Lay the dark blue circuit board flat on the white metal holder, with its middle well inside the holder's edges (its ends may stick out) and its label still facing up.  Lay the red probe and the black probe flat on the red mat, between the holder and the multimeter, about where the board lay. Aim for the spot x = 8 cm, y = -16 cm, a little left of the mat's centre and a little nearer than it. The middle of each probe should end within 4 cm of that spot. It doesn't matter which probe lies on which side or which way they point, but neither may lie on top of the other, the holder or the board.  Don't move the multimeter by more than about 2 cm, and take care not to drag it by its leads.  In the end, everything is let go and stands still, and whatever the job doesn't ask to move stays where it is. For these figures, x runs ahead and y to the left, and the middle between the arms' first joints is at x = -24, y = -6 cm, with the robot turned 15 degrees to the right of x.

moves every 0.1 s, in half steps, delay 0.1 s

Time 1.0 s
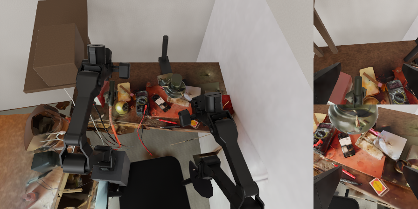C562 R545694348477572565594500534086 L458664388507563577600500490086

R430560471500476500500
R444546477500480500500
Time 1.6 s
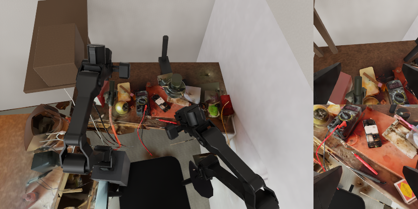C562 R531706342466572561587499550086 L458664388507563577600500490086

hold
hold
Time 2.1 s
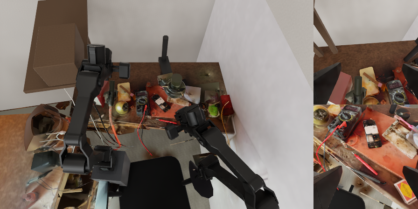C562 R530707342466572561587499550085 L458664388507563577600500490086

R484564555521488514487
R480578569528486519492
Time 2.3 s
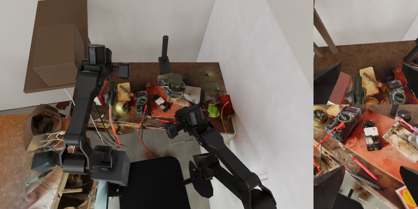C562 R529713348460566564585500553075 L458664388507563577600500490086

R483572566528486519486
R484554561526488518500
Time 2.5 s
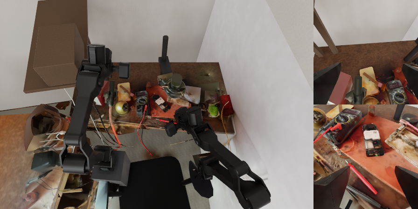C562 R528720354454558567583501556065 L458664388507563577600500490086

R486538547520490512489
R490528536515492509500
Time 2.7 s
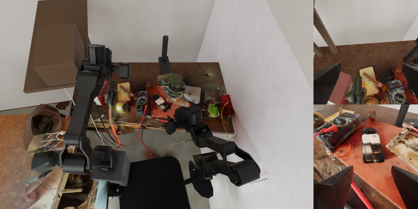C562 R525725361447547570580500560059 L458664388507563577600500490086

R495514519506496505495
R498504507502498503505
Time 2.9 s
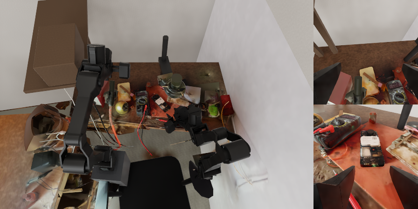C562 R525727362445545570579501561053 L458664388507563577600500490086

hold
hold
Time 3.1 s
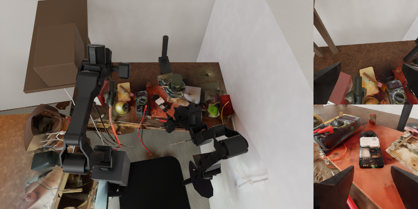C562 R525727363444544570579501562053 L458664388507563577600500490086

hold
hold
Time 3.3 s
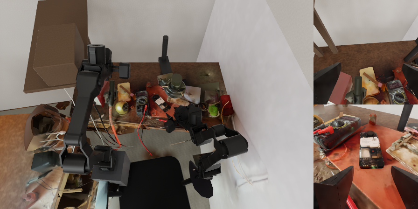C562 R525727363444544570579501562053 L458664388507563577600500490086

R491508512500498500505
R484514525502498499505
R479512532
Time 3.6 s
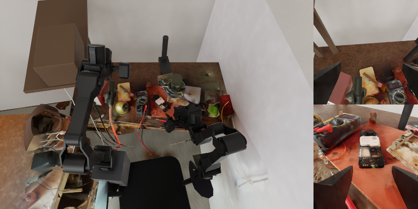C562 R524729364444545570578501562057 L458664388507563577600500490086

R478508530
R481506525
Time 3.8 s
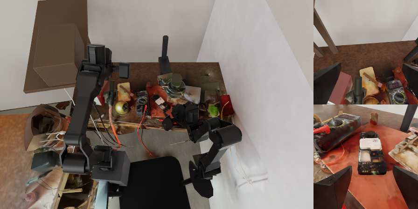C562 R522730367444544570578500563058 L458664388507563577600500490086

R486504521
R491504512
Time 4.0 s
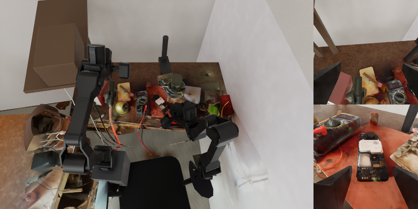C562 R520731369444545570578500563058 L458664388507563577600500490086

R496506505
R498504501500498500460
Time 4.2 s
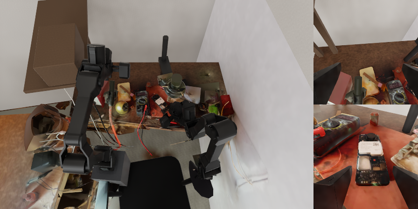C562 R519731370444544570578500563058 L458664388507563577600500490086

R500504500497500500460
R502504499497500500460
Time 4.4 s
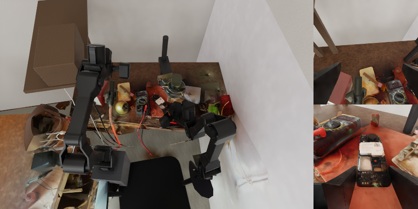C562 R519731370443544569577500563042 L458664388507563577600500490086

R500502500500500500460
R500502500500500500460
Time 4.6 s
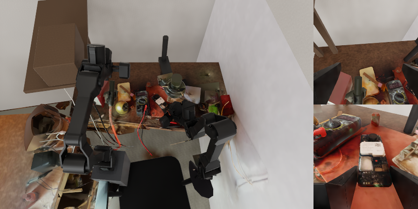C562 R519731370443544569577500564041 L458664388507563577600500490086

R502504499500500500460
R508492484500504500490
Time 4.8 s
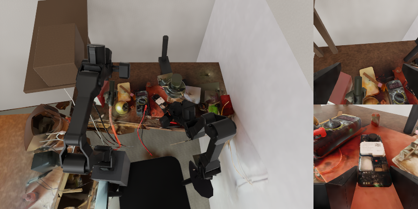C562 R519731370443544569577500564041 L458664388507563577600500490086

R513480467499506498490
R537474476498530501490
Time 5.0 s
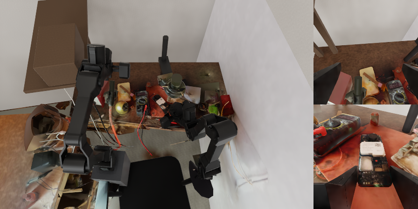C562 R521730367446545571579500561041 L458664388507563577600500490086

R555470493501552502490
R568482506501560502490
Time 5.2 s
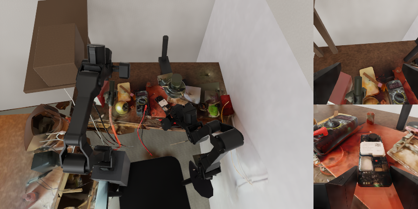C562 R524728366453545576585500552041 L458664388507563577600500490086

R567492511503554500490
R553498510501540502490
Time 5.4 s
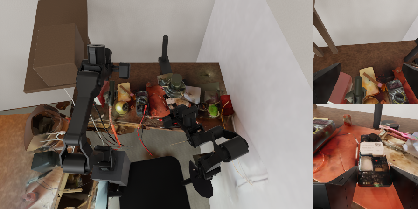C562 R531727367471546584594499533038 L458664388507563577600500490086

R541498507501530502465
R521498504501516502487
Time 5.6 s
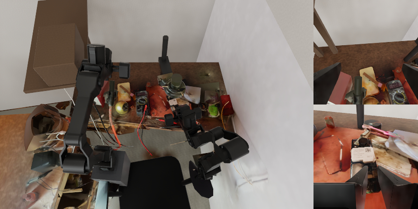C562 R537727368484545588598499518000 L458664388507563577600500490086

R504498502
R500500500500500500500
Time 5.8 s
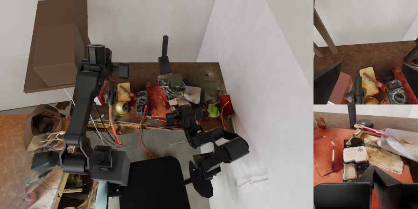C562 R539727368487545588599499515000 L458664388507563577600500490086

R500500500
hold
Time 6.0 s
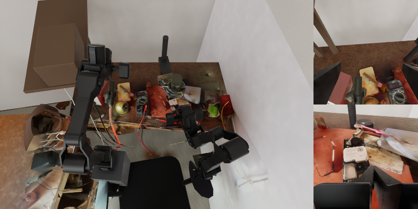C562 R539727368487546588599499515000 L458664388507563577600500490086

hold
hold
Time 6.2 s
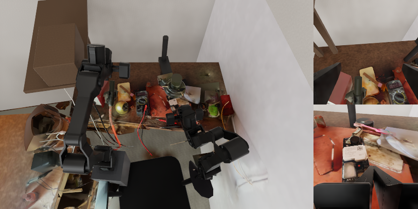C562 R539727368487546588599499515000 L458664388507563577600500490086

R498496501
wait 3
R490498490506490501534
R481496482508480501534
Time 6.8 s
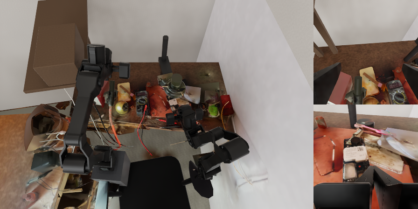C562 R538727368486545588599499517004 L458664388507563577600500490086

R477498477508476501540
R481500479507478502531
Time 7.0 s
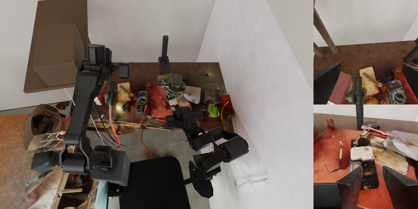C562 R535726365477541588596499526044 L458664388507563577600500490086

R490500487504488502516
R496500495
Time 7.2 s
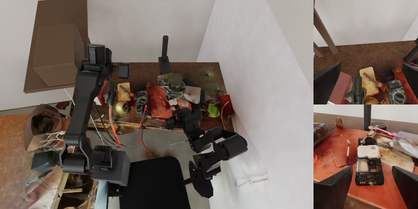C562 R534726364472540587595499531059 L458664388507563577600500490086

hold
hold
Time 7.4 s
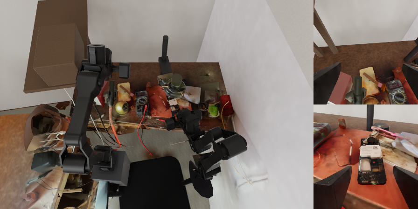C562 R534726364471540587595499532059 L458664388507563577600500490086

hold
R497510510
R495518519
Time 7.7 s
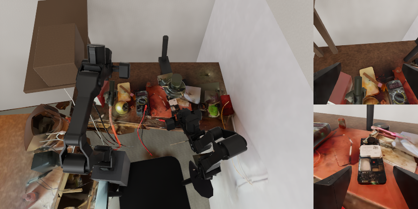C562 R534727364471540587595499532059 L458664388507563577600500490086

R494516522501502502500
R495516516
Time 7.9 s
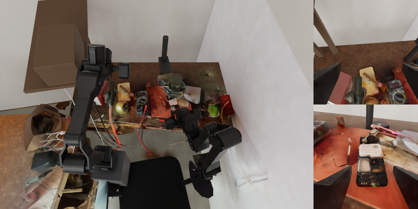C562 R533729367472540587595499531059 L458664388507563577600500490086

R497512510
R498508504
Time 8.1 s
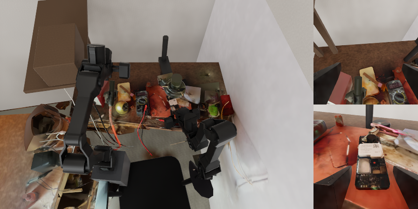C562 R533730367472540587595500531059 L458664388507563577600500490086

R500506500499502498460
R501504502499502498460
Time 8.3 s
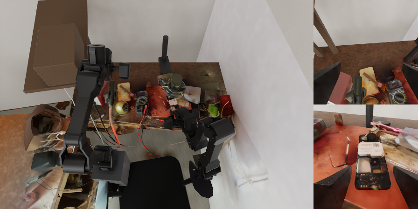C562 R533731368472539588595499531045 L458664388507563577600500490086

R500500500500500500460
R502502499500500500460
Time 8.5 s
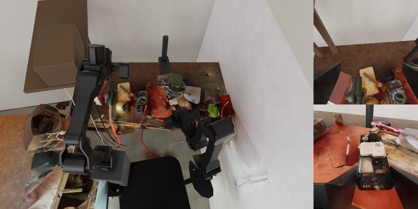C562 R533731368472540588595499530041 L458664388507563577600500490086

R502502499500500500460
R500502500500500500460
